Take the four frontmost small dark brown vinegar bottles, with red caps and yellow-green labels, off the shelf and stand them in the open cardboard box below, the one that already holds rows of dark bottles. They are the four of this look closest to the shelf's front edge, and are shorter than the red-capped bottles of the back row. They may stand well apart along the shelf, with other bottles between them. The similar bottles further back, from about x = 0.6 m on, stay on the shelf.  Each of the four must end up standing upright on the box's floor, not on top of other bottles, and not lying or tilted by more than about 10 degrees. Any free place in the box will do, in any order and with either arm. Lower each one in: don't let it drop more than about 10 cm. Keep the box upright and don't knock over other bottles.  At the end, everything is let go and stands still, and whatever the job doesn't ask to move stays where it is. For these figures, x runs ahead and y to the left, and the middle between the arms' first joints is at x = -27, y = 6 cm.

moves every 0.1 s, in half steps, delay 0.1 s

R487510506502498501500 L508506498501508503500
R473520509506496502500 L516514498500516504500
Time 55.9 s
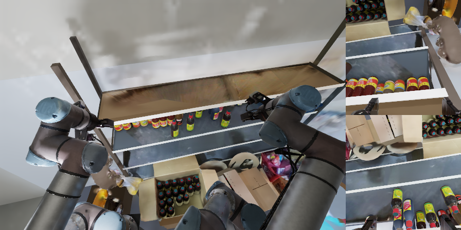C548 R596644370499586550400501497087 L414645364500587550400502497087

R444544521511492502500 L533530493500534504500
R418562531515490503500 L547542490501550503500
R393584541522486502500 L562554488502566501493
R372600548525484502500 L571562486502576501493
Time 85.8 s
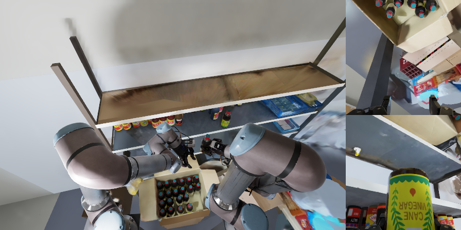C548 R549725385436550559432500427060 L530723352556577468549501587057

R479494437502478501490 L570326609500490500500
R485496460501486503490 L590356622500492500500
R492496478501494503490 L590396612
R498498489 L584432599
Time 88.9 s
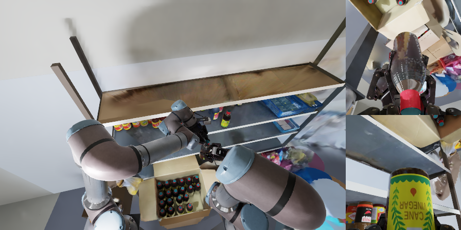C548 R546725375430548552440499420060 L553702372558577471544500590029

R502498501500500500527
R513498491500500500527 L485502509
R525500480500500500512 L470500521
R544498476 L445514526
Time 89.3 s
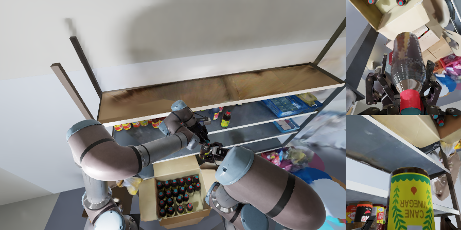C548 R547725375429548552441500419087 L552702372558577471544500590029

R561498472500502500500 L425526528500502500490
R584490509502510501500 L416570498500506500490
R603484543502518501500 L409608468500508500490
R625476583502526501500 L419646441501512498490
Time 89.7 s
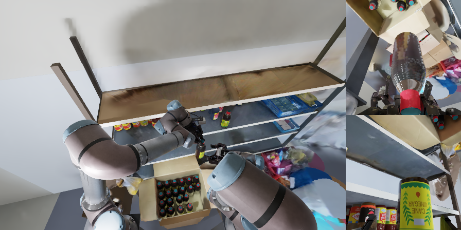C548 R555724374430548553439500421087 L543708374557577471545501589029

R641470610503532502500 L432674425501514498490
R654468627502536504500 L458694418501516498490
R662466637502538504500 L479706418500518500490
R664466641502540504500 L507712419500520500490
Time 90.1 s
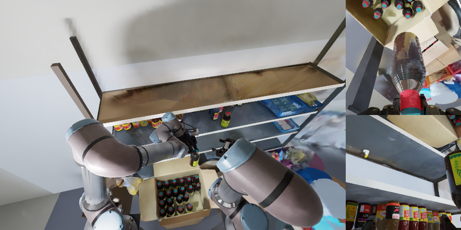C548 R569721385437547561430500428087 L536726367556577468550500587029

R664464644503540502500 L526714422500520500490
R664464644503540502500 L539716425500520500490
R664464644503540502500 L545716427500520500490
R658466639503538502500 L548716426498522499490
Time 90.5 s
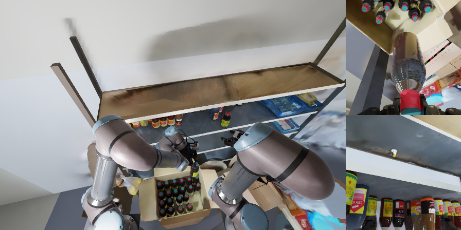C548 R589717402447546571419500441087 L539752358553577464556500583029

R650468632503536502500 L549718427498522499490
R627474613503532502500 L550710430498520499490
R604478593503526502500 L549704434501520498490
R570486564502518501500 L541672443501516498490
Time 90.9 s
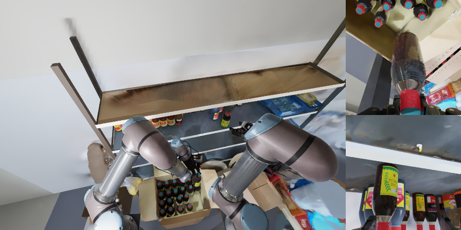C548 R607713418458545579411500454087 L545778350549577459563501577029

R543492540502510501500 L536644452501514498490
R522496521 L523596467501510498490
R511498509 L516560479500506500490
R505500503 L508532488
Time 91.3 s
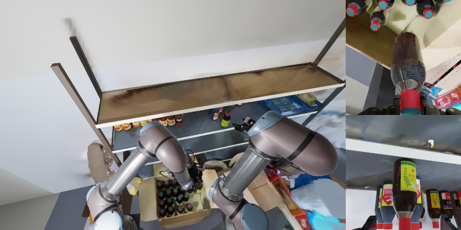C548 R614711424463544582409500459087 L549796344547577456568500574029

L506514494
L504506498
hold
hold
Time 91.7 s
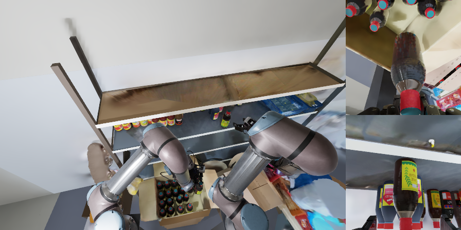C548 R614711425463544582409500459087 L549799343546577456568501573029

hold
R497510508 L500520500
R494522517498500499500 L500540500
R487544535497500498500 L502582501
R478564550495500497500 L501618503
R471582567491500496500 L501656503
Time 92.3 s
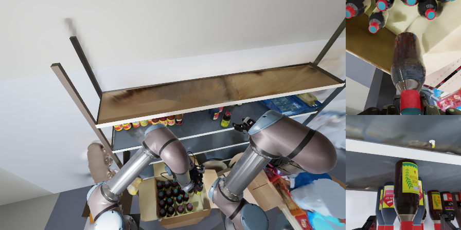C548 R614715427463545582409500459087 L550805343546577456569501573029

R465594580491500496500 L501682503
R464588582489500495500 L499700502
R463578581491500496500 L497710501
R464564574491500496500 L497714501
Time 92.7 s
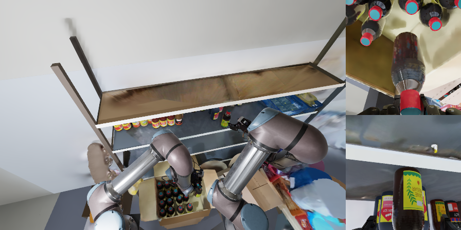C548 R610725436464549580409500459087 L550827343546577456569501573029

R467550569491500496500 L497716501
R469542563493500496500 L497700501
R470536562493500496500 L496682500
R473532556493500496500 L496644500
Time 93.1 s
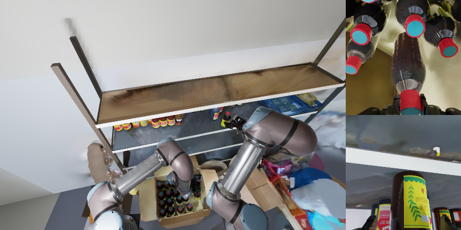C548 R606731444465552578409500459087 L550852344546577456569501573029

R475528550493500496500 L496610500
R481520537495500497460 L498572499501500498528
R487516525496500500460 L498544499500500500528
R490510515497500501460 L500524500500500500528
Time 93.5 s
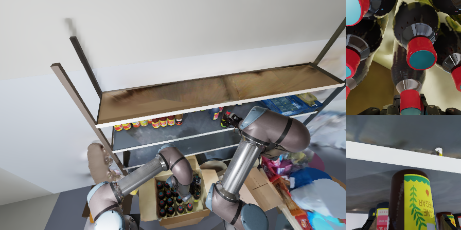C548 R604734450465554577409500459087 L550864343546577456569500573029

R495506508 L500512500500500500528
R495502504500500500460 L499506502500500500523
R496502502500500500460 L497504501500500500507
R497502501500500500460
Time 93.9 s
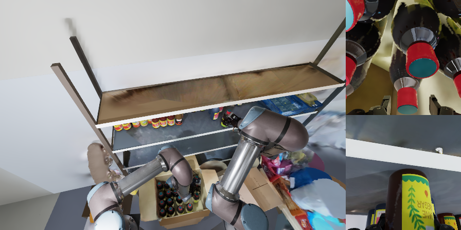C548 R604735451465554576409500459059 L550866343547577456569500573057

R497502501500500500460
R497502501500500500460
hold
R498492499 L496478502
R498482499 L495456504
R499468497 L491408506
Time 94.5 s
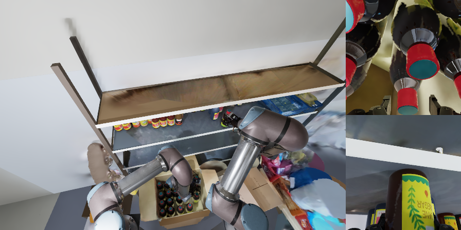C548 R604735451465554577409500459059 L549866343546577456569500573056

R499456497 L492364512
R506450480 L490326515
R513452465 L491300518500498500500
R512460437500496500490 L494282520500496500500
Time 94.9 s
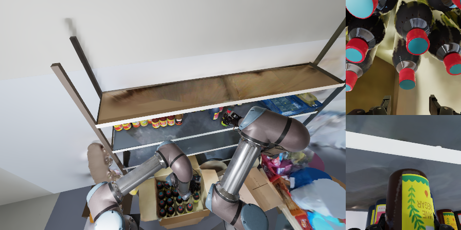C548 R604730450465555576409500459059 L548849345547577456569500573056

R509468416500494500490 L498274522500494500500
R493476396500488500490 L504268524500490500500
R476482385500482500490 L507268526500488500500
R461488380500476500490 L512268526500486500500
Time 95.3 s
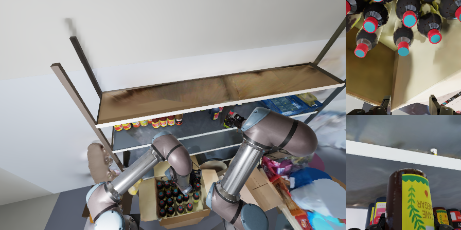C548 R605727441464555575410500457059 L548826347548577457567500574056

R447490378500474500490 L513268528500486500500
R441492377502472501490 L515268529500486500500
R436494378502470501490 L517268530500486500500
R434494377503470499490 L518268528500486500500
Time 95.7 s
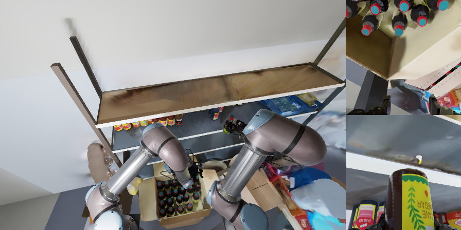C548 R599726425455555570416499446059 L551795351550577460562500578056

R434494377503470499490 L518268528500486500500
R434494377503470499490 L516268527500486500500
R434494377500470500490 L516268527500486500500
R433496379500470500490 L515266529500484500500
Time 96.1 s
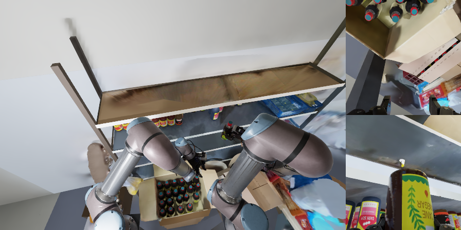C548 R592726412447555565422500437059 L553771355552577463558500581056

R433496379500470500490 L515268529500484500500
R434496381502470501490 L515266529500484500500
R436496385502472501490 L517266530500484500500
R443496397502474501490 L522266533500486500500
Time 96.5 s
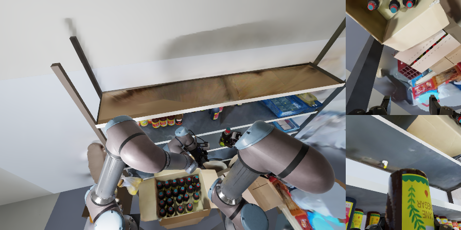C548 R584725398440555558431500428059 L555743358554577466553500585056

R450496408500478500490 L526268538500486500500
R459498424500482500490 L545280555500488500500
R468498439500486500490 L563294572500488500500
R477498459500490500490 L585326593500490500500
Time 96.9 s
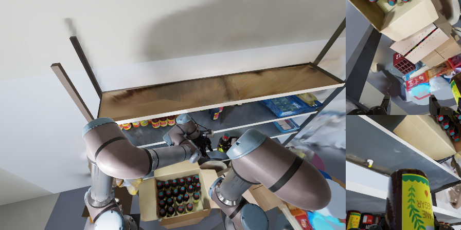C548 R578725386434554552438500422059 L559716363556577469548500588056

R486500474500494500490 L602356608500492500500
R491500485 L598396603
R495500492 L588432592
R498500496 L563460564
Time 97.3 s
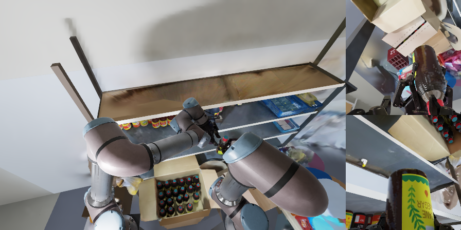C548 R576725382433554550440500420059 L570698375557576471545500589056

L541478540
L522490521
L510494511
L504498505
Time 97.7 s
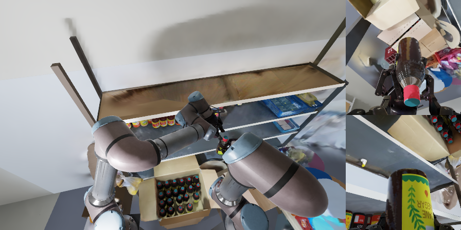C548 R576725382432554550440500420059 L576695381558576471545500590056

hold
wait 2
L507508497
L516518494
L526530488
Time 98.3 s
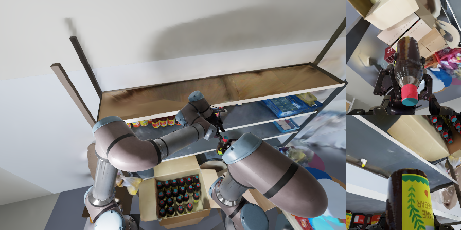C548 R576725382433554550441500420059 L576695381558577471544500590056

L537542483
L538546482
L538548482
L529534485500500500460
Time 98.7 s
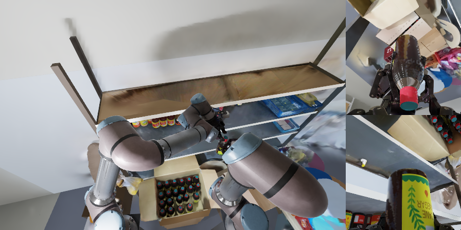C548 R576725382433554550441500420059 L580699380558577471544500590056

L518522490500500500460
L510514492500500500460
L505508496
L502504497500500500460
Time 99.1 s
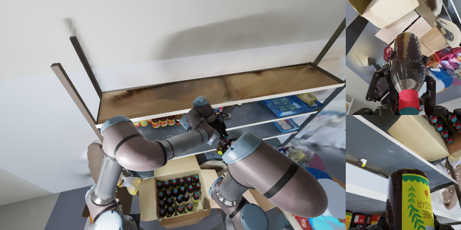C548 R576725382433554550440500420059 L583702379558576471544500590036

L501504498500500500471
L501504498500500500471
L501504498500500500471
L499504497
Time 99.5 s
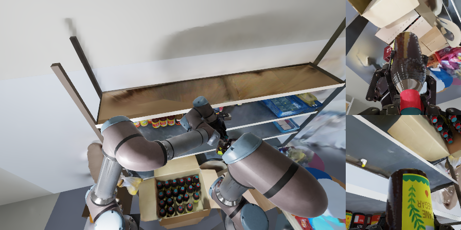C548 R576725382433554550440500420059 L583702379558576471544500590029

L499504497
R500500500500500500529 L499504497
R500500500500500500529 L499504497
R500500500500500500529
R501500498500500500529
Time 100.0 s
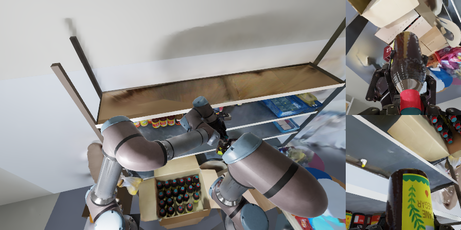C548 R576725382433555550440500420059 L583702379558576471544500590029

R513500491500500500528 L485502509
R524500482500500500514 L470500521
R541500474 L448512526
R553498470 L427522529500502500490
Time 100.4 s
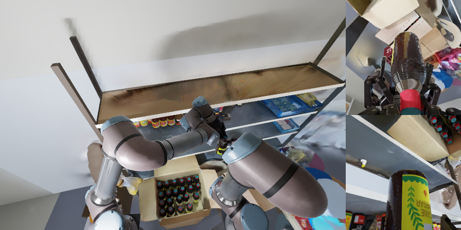C548 R577725381432554550441500420087 L581703380558577471544500590029

R568498487 L416560498500506500490
R578498508 L408596469500508500490
R587500527 L411632438500510500490
R592500542 L414654416501512498490
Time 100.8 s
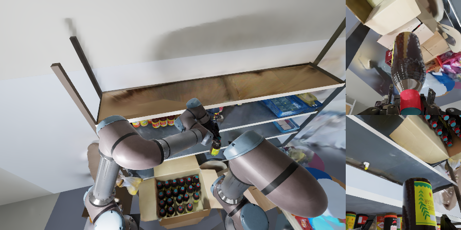C548 R585725379433554550440500420087 L572710380557577470546501589029

R587500546 L426668400501514498490
R582502546 L435676390501516498490
R559502533 L450682382500518500490
R540502523 L459688376500518500490
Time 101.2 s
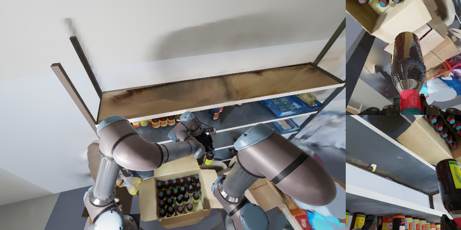C548 R596725385432554550440500420087 L562732368555577467551500586029

R523502512 L467688374500518500490
R512500508 L471688372500518500490
R505500503 L473688371500518500490
L473688371500518500490
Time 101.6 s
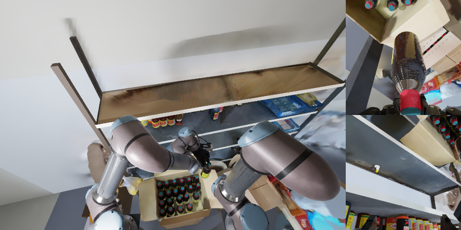C548 R599725387433554550440500420087 L558755353552577463557500582029

L473688371500518500490
L473688371500518500490
L476682375500518500490
L475676379500518500490
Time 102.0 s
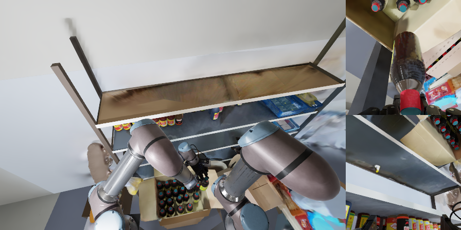C548 R599725387433554550440500420087 L555778338549577459563500577029

L479648399500514500490
L483622415500512500490
L487582442500508500490
L492550464
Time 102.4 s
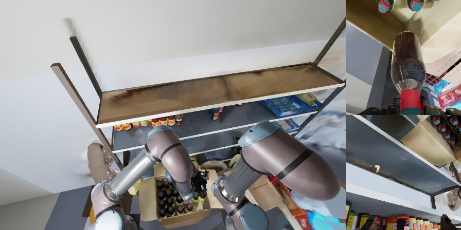C548 R599725387433554550440500420087 L553794328547577457567500574029

L494528480
L498514489
L499506494
L499502497
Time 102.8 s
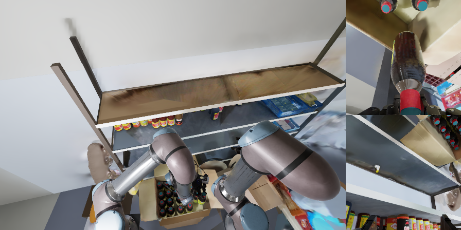C548 R599725387433554550440500420087 L553799324546577456568500573029

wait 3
L501520498
L501540498
L502582501
L503618502
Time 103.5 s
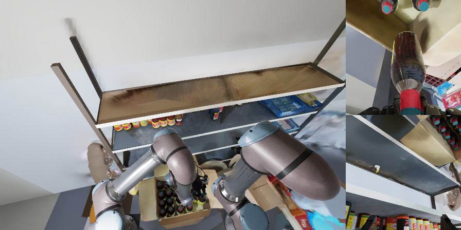C548 R599725387433554550440500420087 L552801324546577456569501573029

L503656502
L503684502
L502700501
L500710500
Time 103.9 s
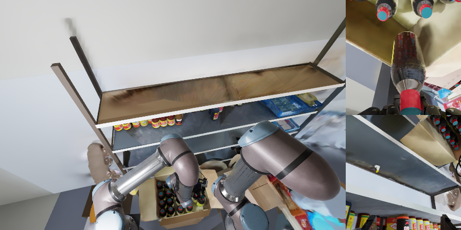C548 R599725387433554550440500420087 L553818324546577456569501573029

L499714502
L497716501
L497700501
L498684499
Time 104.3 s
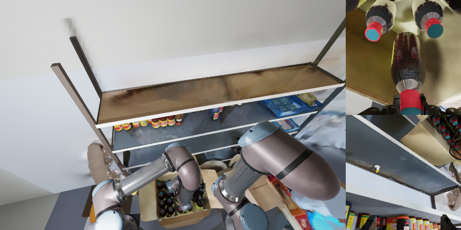C548 R599725387433554550440500420087 L553846324546577456569501573029

L500644500
L500612500
L500574500499500497528
L500546500498500499528
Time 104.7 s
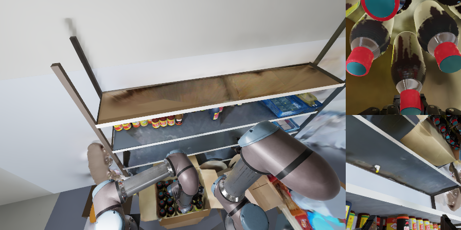C548 R599725387433554550440500420087 L553863324546577456569500573029

L500524500498500499528
L499512502500500500528
L499506502500500500523
L499504502500500500507
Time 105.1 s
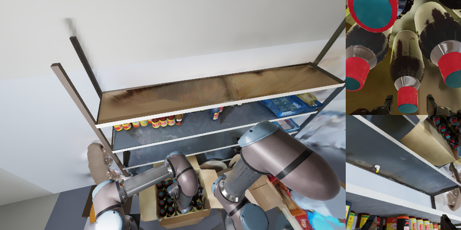C548 R599725387433554550440500420087 L553866324547577456569500573053

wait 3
L496480502
L495456504
L490408508
L490362512
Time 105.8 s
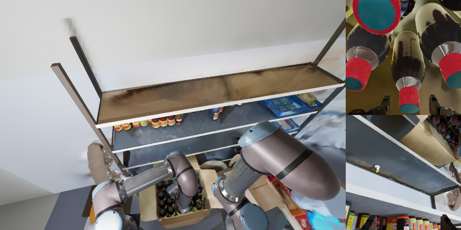C548 R599725387433554550440500420087 L552865324546577456569500573057

L482322517500500500505
L475296517500500500505
L464282519500500500514
L454274520500500500514
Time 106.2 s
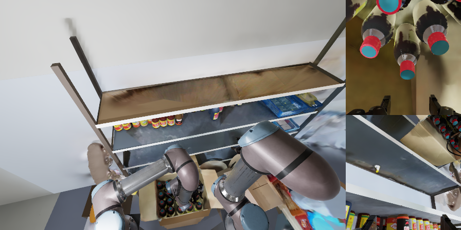C548 R599725387433554550440500420087 L551846326546577456569500573059

L444280521500500500521
L437286521500500500520
L441320517500500500519
L448350514501500498517
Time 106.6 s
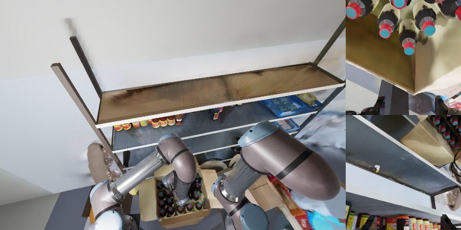C548 R599725387433554550440500420087 L545820329546577456569501573075

L463398509501500498508
L477436506501500498506
L486464503
L494480501
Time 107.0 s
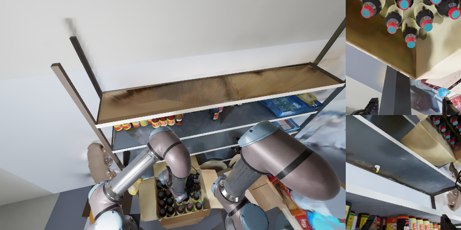C548 R599725387433554550440500420087 L540806330547577456569500573087

L497490501
hold
hold
hold
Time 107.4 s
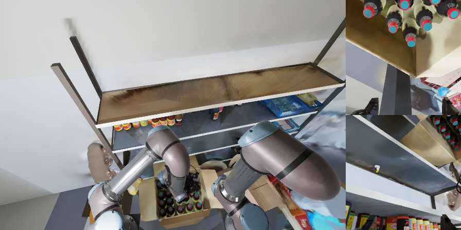C548 R599725387433554550440500420087 L539803330547577456569500573087

L503504499
L503504499
L503504499
L503504499
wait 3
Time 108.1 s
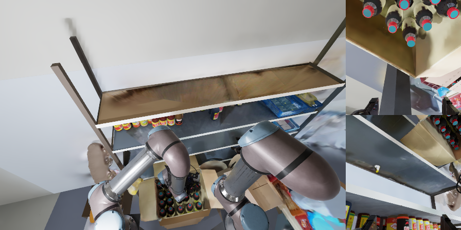C548 R599725387433554550440500420087 L539804330547577456569500573087

hold
hold
hold
hold
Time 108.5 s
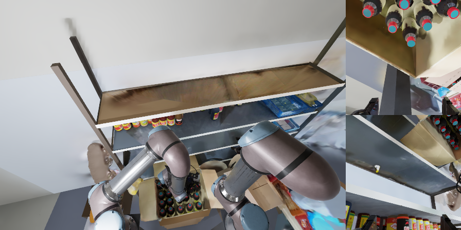C548 R599725387433554550440500420087 L539804330547577456569500573087

hold
hold
hold
hold
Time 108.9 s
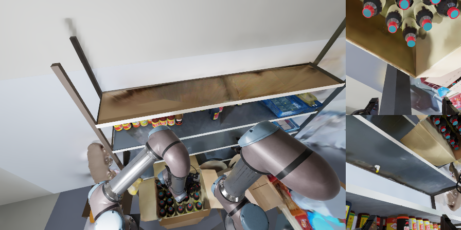C548 R599725387433554550440500420087 L539804330547577456569500573087

hold
hold
hold
hold
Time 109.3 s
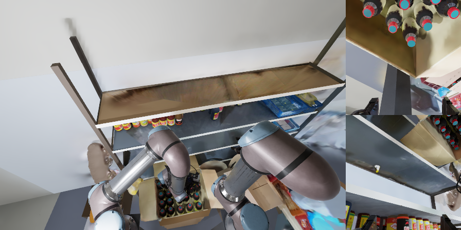C548 R599725387433554550440500420087 L539804330547577456569500573087

done
